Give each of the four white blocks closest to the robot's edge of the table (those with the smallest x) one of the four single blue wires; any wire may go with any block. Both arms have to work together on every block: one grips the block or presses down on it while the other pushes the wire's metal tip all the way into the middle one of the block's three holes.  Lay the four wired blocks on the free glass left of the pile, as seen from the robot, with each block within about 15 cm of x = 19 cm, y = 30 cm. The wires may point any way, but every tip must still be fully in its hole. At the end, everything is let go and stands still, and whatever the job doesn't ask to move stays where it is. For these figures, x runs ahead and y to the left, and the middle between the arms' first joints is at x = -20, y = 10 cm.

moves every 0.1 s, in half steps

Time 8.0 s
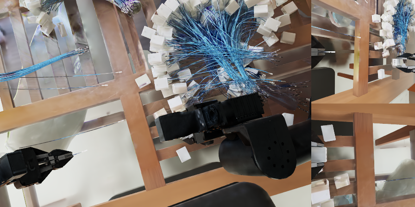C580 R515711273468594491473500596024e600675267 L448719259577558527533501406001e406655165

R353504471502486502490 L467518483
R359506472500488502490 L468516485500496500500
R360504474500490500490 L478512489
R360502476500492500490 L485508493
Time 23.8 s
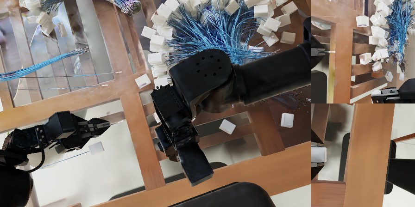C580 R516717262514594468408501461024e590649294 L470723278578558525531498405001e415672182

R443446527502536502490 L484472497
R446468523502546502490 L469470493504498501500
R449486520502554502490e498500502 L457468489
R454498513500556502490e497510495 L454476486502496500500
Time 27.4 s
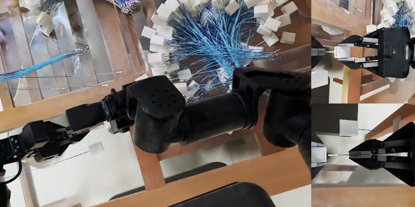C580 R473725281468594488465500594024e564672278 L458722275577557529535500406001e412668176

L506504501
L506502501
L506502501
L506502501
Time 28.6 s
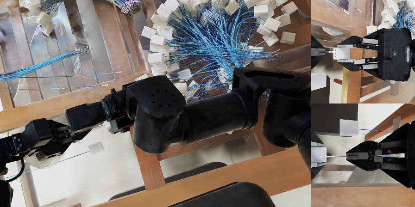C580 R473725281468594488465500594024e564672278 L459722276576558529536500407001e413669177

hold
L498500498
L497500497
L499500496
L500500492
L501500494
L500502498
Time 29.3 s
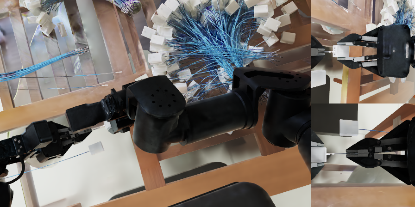C580 R473725281468594488465500594024e564672278 L459722275576558529535500406001e412668176

L502502500
hold
L502502500
L504502501
L505502503
L505502503
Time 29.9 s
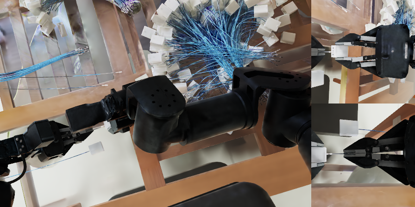C580 R473725281468594488465500594024e564672278 L460722275576558529536500407001e413669176

L507502504
L509502504
L509502504
L509502504
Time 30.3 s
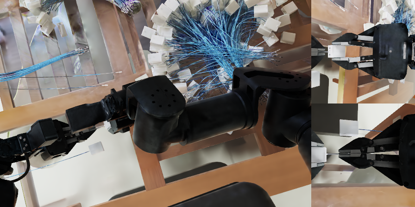C580 R473725281468594488465500594024e564672278 L462722276576558529536500407001e413669177

L509502504
L507502504
L505502503
L504502501
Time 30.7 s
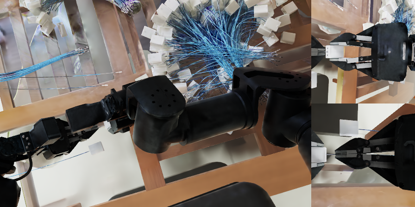C580 R473725281468594488465500594024e564672278 L463722277576558529536500407001e414670177

hold
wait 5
R500500500500500500514
R500500500500500500510
R500500500500500500508
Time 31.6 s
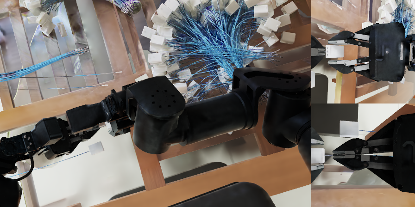C580 R473725280469594487464501593033e564672278 L464722277576558529535500407001e414670177

R499496504
R499496504
R499496504
hold
R500488502 L500500502
R500478502 L502500502
R500468502 L503500503500500498500
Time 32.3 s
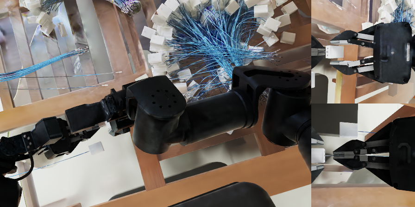C580 R473722280468594487465501594033e564671279 L464722277576558529536500407001e414670178

R500462502 L505502503
R516450501502496500500 L506502501
R535442501502490500500 L506500501500500498500
R568440506502482498500 L504500501
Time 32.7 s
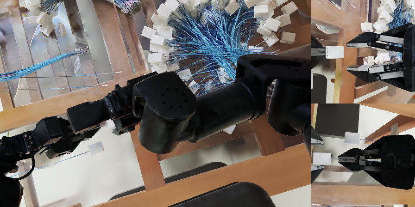C580 R478712280469594486460501592033e568667284 L465723277577557529536500407001e414671178

R594442508502476498500
R620466511504470499500 L502500500500500498514
R634490512505468497500 L502500498500500498512
R645504510503468495500 L502492498500500500509
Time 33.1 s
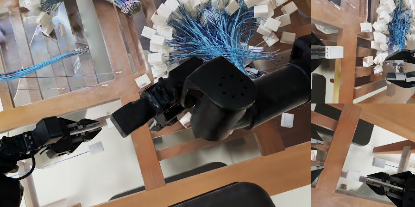C580 R501706281473594481440499580033e592658288 L465722277577556529536500407010e415671178

R644504506501468494500 L500484500
R643504508501468494500e650450450 L497482503500502500506
R643502510503468497500e642440438 L495486505500502500506
R646506506501470496500 L488482526502508500500
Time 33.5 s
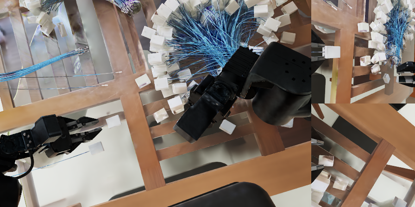C580 R528706281480595476421499562033e620646279 L465720278578556528534499406016e414671180

R646504506501472496500 L480480545502514500500
R645504510503472495500 L473482570502518502500
R647504511505470495500 L468488581502522502500
R645504510503470495500 L468492585502522500500
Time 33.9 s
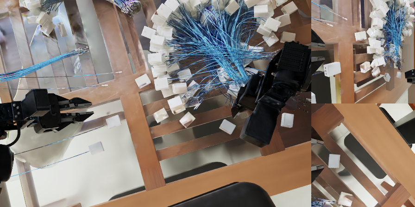C580 R556706282487596475409499540033e638628266 L460718289581557516520499402016e415673195

R645504510503470495500 L468498581502520502500
R625520508503476497500 L473502568502516502500
R607538504501480496500 L478500557502514500500
R576546500498486498500 L486502536502508500500
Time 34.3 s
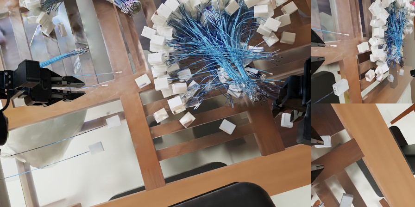C580 R578711284493597475403499523033e643618257 L455718301582557507509500400016e419672213

R553546499498492498500 L491500525502504500500
R529532496 L496502511
R515518495498498500500 L496502507500502502500
R505506497 Le494490509
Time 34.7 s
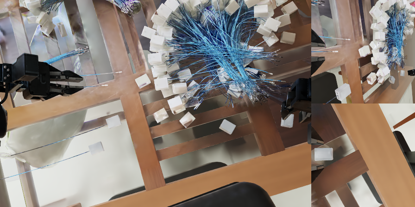C580 R584716284495597475402500519033e644619257 L454719304582557506507500400016e420671217

R503504497 Le492490507
R500502498
hold
hold
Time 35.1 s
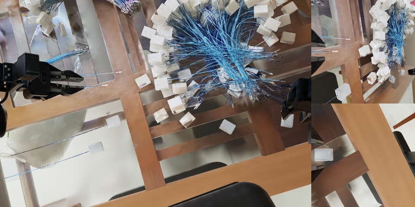C580 R584716284495597475402500519033e644618257 L454719304582558505507500400016e419670217

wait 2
R499498496500510500500
R499496496500520500500
R501490496498538500500
R501486496498552500500
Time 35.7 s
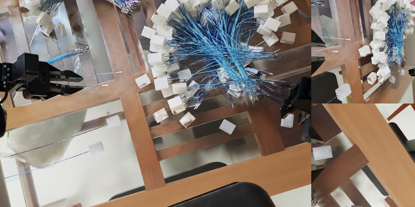C580 R583715284489596476408500539033e645615254 L454719304582558506507500400016e419670217

R503484495498556500500
R504482491498556500500
R506482493500556500500
R503482495500556500500
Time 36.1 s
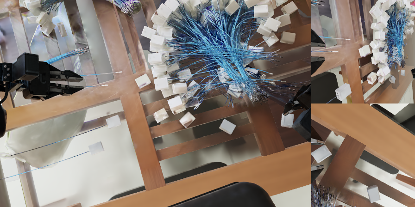C580 R583712283479596481432500573033e646607248 L454719304582558506507500400016e419670217

R503482497500556500500
R501482496500556500500
R501482496500556500500
R500482498500556502500e499470477
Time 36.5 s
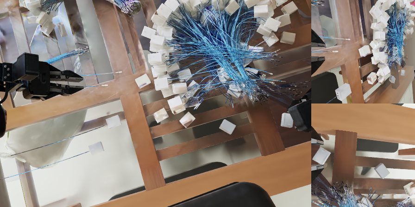C580 R583709282472596491469500595033e647602242 L454719304582558506507500400016e419670217

R500484498500556502500e498474481
R505488497500554498500
R500492498502554500500
R498494500502556500500
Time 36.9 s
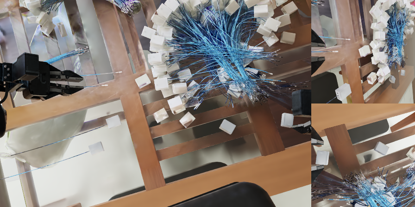C580 R583707281470595502510501599033e647599238 L454719304582558506507500400016e419670217

R500496500502556500500
R498496502502554502500
R500500502502556502500
R502504502504556501500
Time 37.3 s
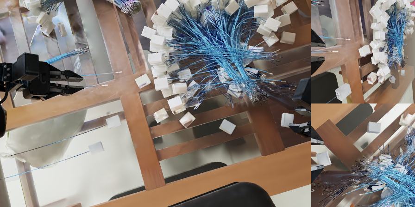C580 R583707280473595515550501587033e648602235 L454719304582558506507500400016e419670217

R502512502502556500500
R502516500502556500500e501504506
R500518498502556500500e500504510
R502522488498556502500
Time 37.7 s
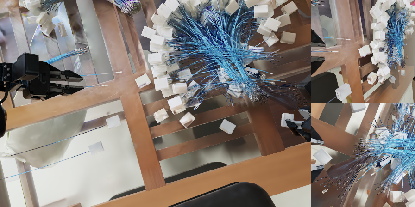C580 R583710281481594527581499559033e648603236 L454719304582558506507500400016e419670217

R502524488498556502500
R502524490500556500500
R501524488500556502500
R497522485498556502500
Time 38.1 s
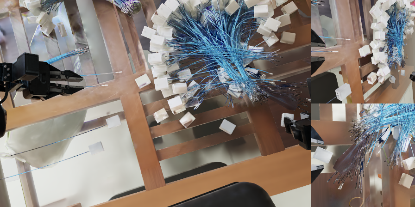C580 R584714281494594534598499520033e648607238 L454719304582558506507500400016e419670217

R497522487498554502500
R495522487500552502500
R497518487500540502500
R493514486498526502500
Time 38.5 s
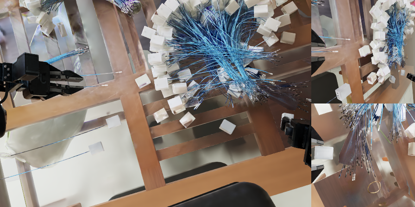C580 R585718280505594535599500486033e648614243 L454719304582558506507500400016e419670217

R495506493498512502500
R495502495
hold
hold
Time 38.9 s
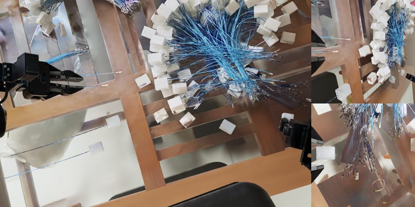C580 R584718279506594534599500483033e648615245 L454719304582558506507500400016e419670217

hold
R498502502 L504502501
R497508503 L506506501
R497510505 L508510502
R499510506 L510510500
R499510504 L510510500500498500500
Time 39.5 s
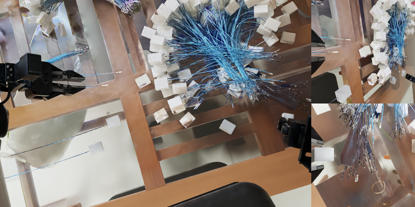C580 R584720280506594534599500483033e647617246 L455720304581558506507501400016e420671218

R499508504 L508508500
R499510504 L511508498
R499510506 L510508500
R501510504 L513510499
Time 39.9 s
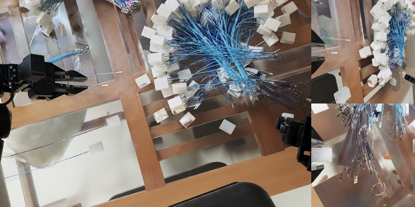C580 R583722281505594534599500483033e647618248 L456721304581558507508501400016e420671217

R501510504 L511512498
R501512504 L511512498498498500500
R499512504 L511512498e498498500
R502512502 L511512498e498498502
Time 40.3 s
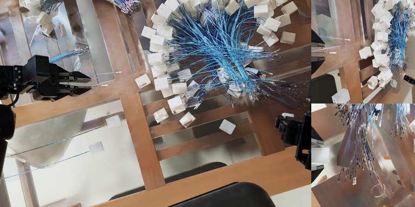C580 R583723282505594534599500483033e646619249 L458723304582557507509500400016e421672217

R502508502 L507508497
R502506500 L504504501
R500504502 L504504501
R500504500 L504502501
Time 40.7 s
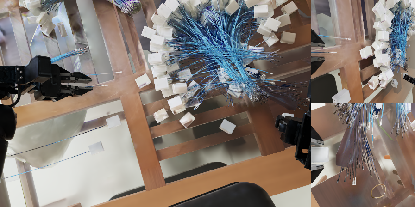C580 R584724282505594534599500483033e646620249 L459724304582557507509500400016e421671218

L504502499
R500502500500498500467 L504502499500500500484
R500502502500498500467 L504502499500500500484
R502502502500500498477 L502502498500502500491
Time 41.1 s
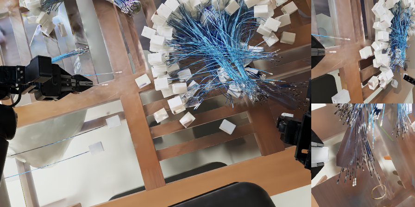C580 R583725282505594534599500484024e646620249 L459724304582557507509500400001e421671218

R502502500500500498477
R502500500500500500477
R502502500
hold
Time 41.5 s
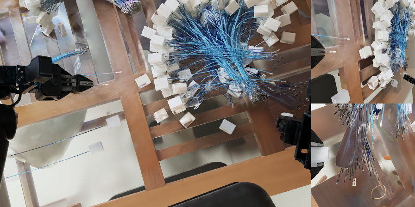C580 R583725282505594534599500484024e646620249 L459724304582557507509500400001e421672218

hold
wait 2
R502492500 L500498500
R502482500 L500496500
R488456499500498500490 L500488500
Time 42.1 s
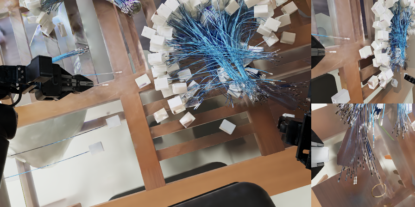C580 R584723281506594533599500484024e646619249 L459724304582558507508500400001e420671217

R471436500502496500490 L498482500
R433436496504480501490 L488476491500496500500
R406446492503466503490 L479472483500492498500
R380468489501452504490 L467470473502488498500
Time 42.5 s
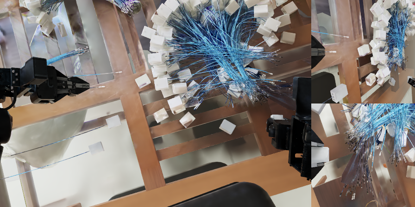C580 R571712279501594533600499501024e645621252 L457720301581558509511499401001e417670213

R371486489502444502490 L460472465502488500500
R366494488502438502490 L456482458502488500500
R365496490501438504490 L456488458502486498500
R366494496503438505490 L454494456500486500500
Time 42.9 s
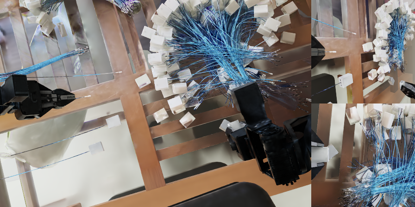C580 R546712275487595529591500542024e633634271 L448717293580558516520500402001e411668201

R367492498503438503490e404564588 L454496456500486500500
R367492502503440503490e392556583 L457498460500486500500
R365494500501440504490 L461500463500488500500
R365494502501440504490 L469504471500492498500
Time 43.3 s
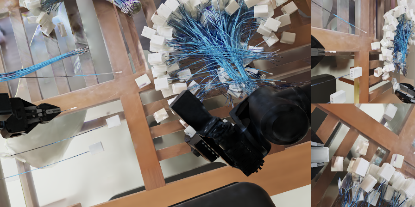C580 R521712273475595520564501577024e611643287 L440718286578558523528499404001e407664191

R365492510503440503490 L476508479502492498500
R366494515503440503490 L479510483502492500500
R367496519503440503490 L479510483
R370498526503440503490e363486528 L483508486500494500500
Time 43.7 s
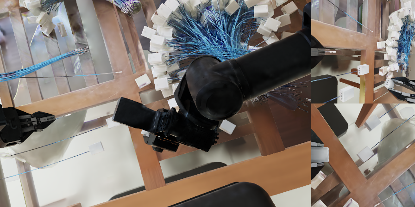C580 R495713275468594507525501597024e584641298 L437721282577558526532500405001e406663187

R371498528503440503490e364486514 L481508486500492498500
R371496530502442502490 L484506488
R374492535502442500490 L487504493
R383500541504450501490 L500498502
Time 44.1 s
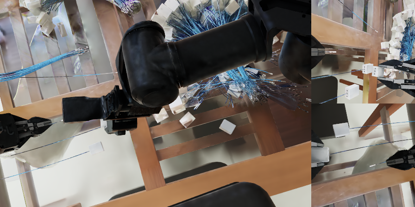C580 R470714281466594493483502599024e560637299 L434723279577557527534499406001e406663185

R393514543504454501490 L510496508
R423538535502470498490 L514496511
R449552530504484499490e446520474 L516496510
R478548516502494498490e476534480 L512494509
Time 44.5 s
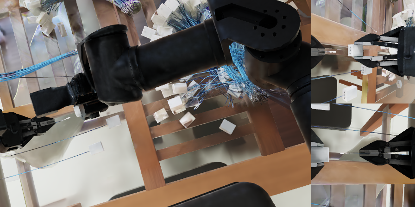C580 R456721289468594489465499594024e545634295 L437723280577558528534499406001e407663185

R495538495 L512494509
R497520493 L509494508
R501510496 L507494506
R500504498 L503494505
